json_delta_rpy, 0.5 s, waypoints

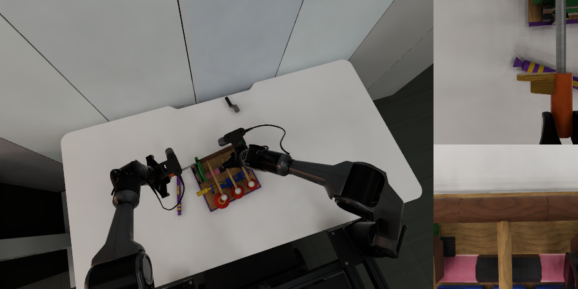R 376 -26 90, 29 3 -96, 11 -99 0, 8. L 389 236 103, 8 -24 -97, -99 -11 -5, 15. Camera 197 119 916, 29 -10 -95, -33 -94 0

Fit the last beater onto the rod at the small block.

{"right": {"grip": 0.00}, "left": {"position": {"x": 3.1, "y": -19.9, "z": 0.1}, "rotation": {"roll": -0.5, "pitch": 0.1, "yaw": -0.2}, "grip": 0.00}}
